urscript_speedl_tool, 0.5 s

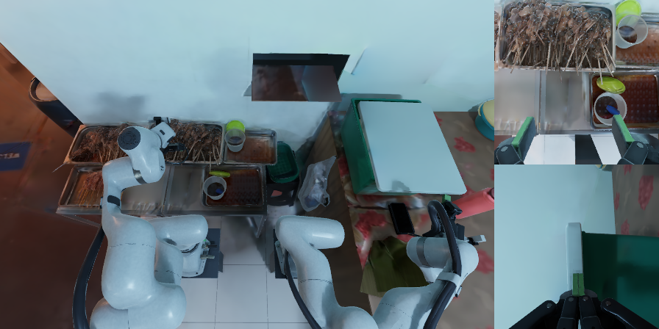R 802 867 296, 44 1 90, 0 100 -1, 1. L -332 854 517, 1 90 44, 100 -2 2, 91. Camera 1125, 0 89 46, 100 0 0

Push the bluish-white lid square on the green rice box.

speedl(in_tool([-0.027, 0.001, 0.045, 0.00, 0.00, 0.00]), a=5) # right
rq_move(255) # right
speedl(in_tool([0.000, 0.000, 0.000, 0.00, 0.00, 0.00]), a=5) # left
rq_move(0) # left
